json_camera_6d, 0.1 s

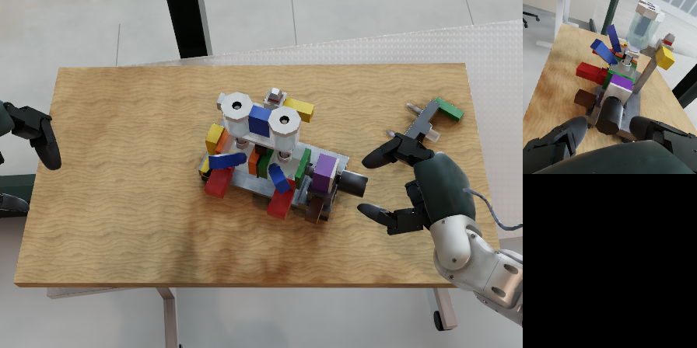R 128 12 701, -87 -4 50, 12 -98 14, 42, tips -28 52 125, -26 102 122, -53 37 50. L -239 9 629, 60 64 48, 37 -76 54, 48, tips 21 51 121, 23 107 118, 49 35 47. Camera 803, -3 -46 -89
{"right": {"position": [0.128, 0.012, 0.701], "rotation": [-0.481, -0.178, -0.858, 0.121, -0.983, 0.136], "gripper": 0.042, "thumb": [-0.028, 0.052, 0.125], "index": [-0.026, 0.102, 0.122], "middle": [-0.053, 0.037, 0.050]}, "left": {"position": [-0.239, 0.009, 0.629], "rotation": [-0.704, 0.145, 0.695, 0.372, -0.758, 0.535], "gripper": 0.048, "thumb": [0.021, 0.051, 0.121], "index": [0.023, 0.107, 0.118], "middle": [0.049, 0.035, 0.047]}}

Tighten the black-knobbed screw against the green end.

{"right": {"position": [0.126, 0.013, 0.703], "rotation": [-0.485, -0.180, -0.856, 0.121, -0.983, 0.138], "gripper": 0.039, "thumb": [-0.028, 0.051, 0.125], "index": [-0.026, 0.102, 0.122], "middle": [-0.053, 0.037, 0.050]}, "left": {"position": [-0.239, 0.009, 0.629], "rotation": [-0.704, 0.144, 0.696, 0.372, -0.759, 0.534], "gripper": 0.054, "thumb": [0.021, 0.052, 0.121], "index": [0.023, 0.107, 0.118], "middle": [0.049, 0.035, 0.046]}}
